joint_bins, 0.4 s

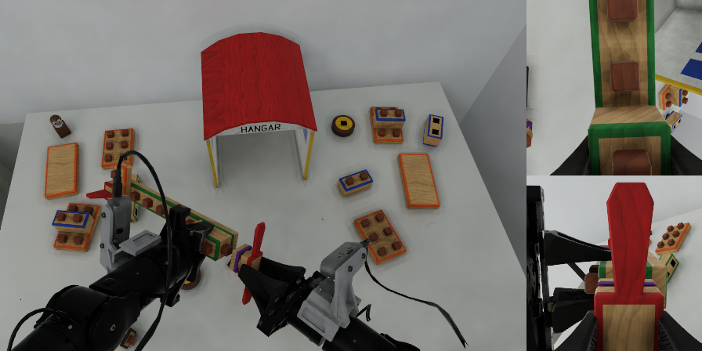R joints 71 80 -26 39 -49 13, 207 27 210, 70 70 -13, 50 -62 -61, 31. L joints -35 66 -36 -14 12 -82, 270 99 196, 60 -48 -63, 60 -24 76, 31. Camera 31 36 772, 50 -6 -86, -11 -99 0

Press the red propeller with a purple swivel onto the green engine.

129 128 128 129 127 128 0 128 128 128 128 128 128 0
